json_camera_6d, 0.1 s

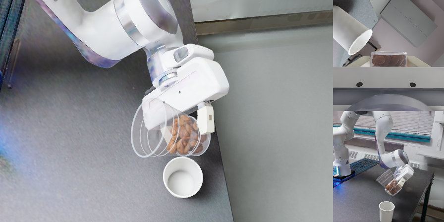R 41 40 439, 25 93 -28, 65 -38 -66, 69. Camera 580, 0 -45 -89
{"arm": {"position": [0.041, 0.040, 0.439], "rotation": [0.722, 0.020, 0.692, 0.647, -0.376, -0.664], "gripper": 0.069}}

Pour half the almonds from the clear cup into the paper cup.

{"arm": {"position": [0.089, 0.059, 0.448], "rotation": [0.790, -0.037, 0.611, 0.545, -0.414, -0.729], "gripper": 0.065}}
